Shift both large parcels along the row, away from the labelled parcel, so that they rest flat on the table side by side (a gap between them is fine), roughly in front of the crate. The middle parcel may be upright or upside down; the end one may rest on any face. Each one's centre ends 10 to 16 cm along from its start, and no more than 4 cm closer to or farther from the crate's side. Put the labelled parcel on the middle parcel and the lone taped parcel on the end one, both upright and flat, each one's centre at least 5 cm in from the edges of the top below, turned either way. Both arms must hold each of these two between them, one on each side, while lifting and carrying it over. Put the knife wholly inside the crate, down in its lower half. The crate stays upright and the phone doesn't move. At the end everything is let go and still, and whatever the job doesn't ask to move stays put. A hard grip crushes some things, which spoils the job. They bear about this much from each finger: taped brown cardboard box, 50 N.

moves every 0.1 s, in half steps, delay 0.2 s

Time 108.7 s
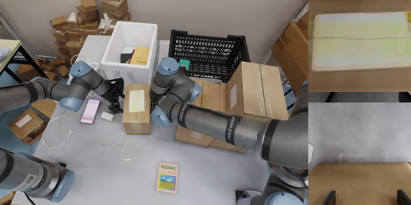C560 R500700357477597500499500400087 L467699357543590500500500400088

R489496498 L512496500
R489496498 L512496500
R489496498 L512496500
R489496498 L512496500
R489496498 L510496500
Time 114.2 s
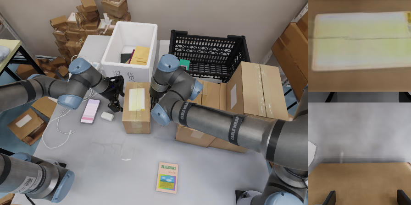C560 R501696357477597500499499400087 L467695357543590500500500400088

R487488498 L508492500
R487490498 L510492500
R487492498 L510494500
R487492498 L510494500
R487492498 L510494500
R487492498 L508494500
R487492498 L508494500
R487492498 L510494498
R487492498 L510494498
R487492498 L510494498
R487492498 L508494500
R487492498 L508494500
R487480498 L510482500
R487470498 L510470498
R493458497 L516460499
R497450496 L518452499
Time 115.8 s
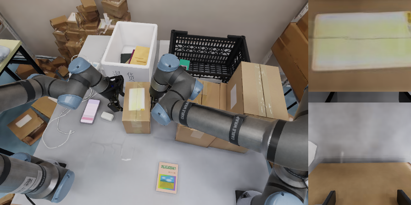C560 R501695357477597500499500400087 L467695357543590500500500400088

R500446498 L522450500
R507446497 L528450499502502498500
R513448495 L534450498
R515448495501502504500 L536450499
R513454493 L534454498502504498500
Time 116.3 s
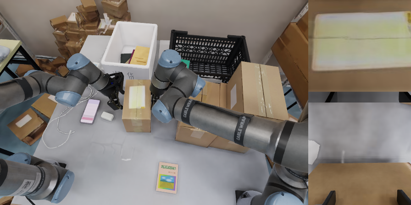C560 R502689356477597500499500400087 L468689357543590500500500400088

R515454495 L536456499
R517456493 L538456497
R517454493 L540454497
R517458493500502502500 L538458497
R519458492 L540456497500504498500
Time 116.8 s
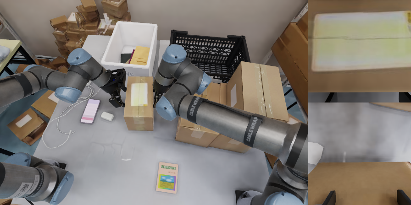C560 R505683356477597500498500400087 L472683357543590499498500400088

R517458493 L540456497
R519456492 L540454497
R519460494500502502500 L540456499
R519458494 L540456499
R517456495 L538458499502504498500
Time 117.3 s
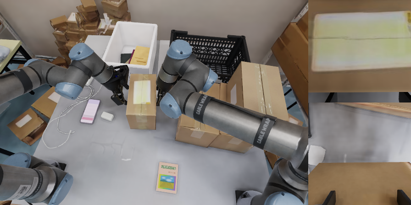C560 R509678355477597501497500400087 L475678356543590499497500400088

R517454495501502504500 L540456497
R517458495 L540458497
R517456495 L538458497
R517454493500502502500 L538458497
R517454493 L538456497
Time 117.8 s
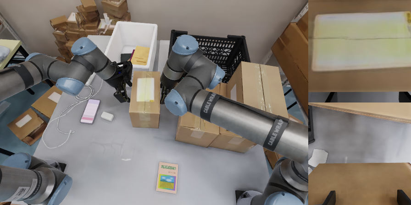C560 R513672355477597501496500400087 L480672356543590498496500400088

R517456493 L538458497500502498500
R517456495500502502500 L538458497
R517456495 L538456497500504498500
R517454495 L540456497
R517458495501502504500 L540458497
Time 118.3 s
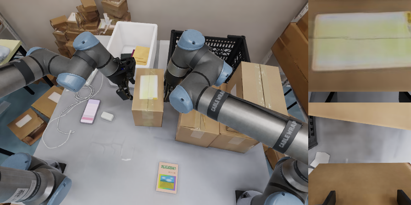C560 R517667354477597501495500400087 L483667356543590498495500400088

R517456495 L540458497
R517454495 L538458497
R517454495501502504500 L538456497500504498500
R517458495 L538460497
R517456495 L538458497
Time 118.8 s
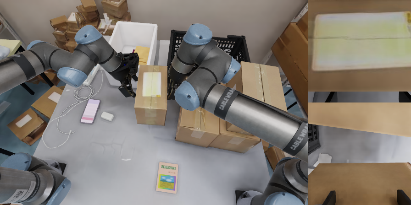C560 R520661354477597502493500400087 L487661356543590497494500400088

R517456493500502502500 L538458497
R517454493 L540456497
R517458493 L540460497500502498500
R517456495 L538458497
R517456495501502504500 L538458497502504498500
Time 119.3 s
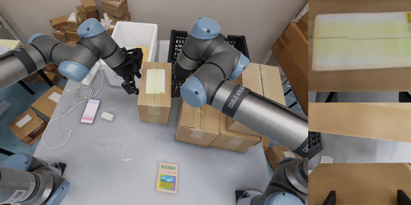C560 R524656353477597502492500400087 L491656356543590497492500400088

R519454494 L540456497
R519458494 L540460497
R521460494 L542462496
R521460492500502502500 L542462496500504498500
R523462492 L546462495
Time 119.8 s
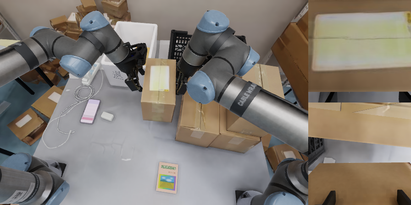C560 R528650353477597502491500400087 L495650355543590496491500400088

R523466492500504502500 L546466495
R527468493 L548470495500504500500
R529472493 L550472495
R533474492501504504500 L554476496500506498500
R533478492 L556480496
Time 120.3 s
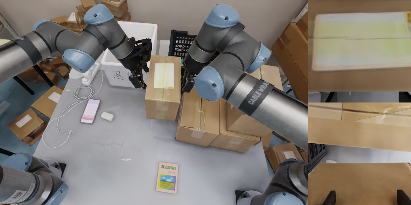C560 R533646352477597503489500401087 L499645355543590496490500401088

R535484491498504502500 L556482496
R535486489 L556486494500506498500
R539490489498504502500 L560488493
R537494491 L558490493
R537494491500504502500 L558492495500506498500
